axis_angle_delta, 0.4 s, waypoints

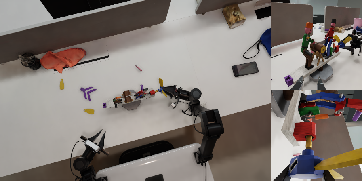R 439 -189 95, 50 86 -6, 12 -1 99, 42. L 285 204 209, 69 -72 -3, -72 -69 1, 19. Camera 277 27 1353, 16 -4 -99, -26 -97 0

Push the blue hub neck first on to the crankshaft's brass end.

right position: -0.1 0.3 0.0; rotation: -0.04 0.99 0.13 0.3; gripper: 0.0
left gripper: 2.0
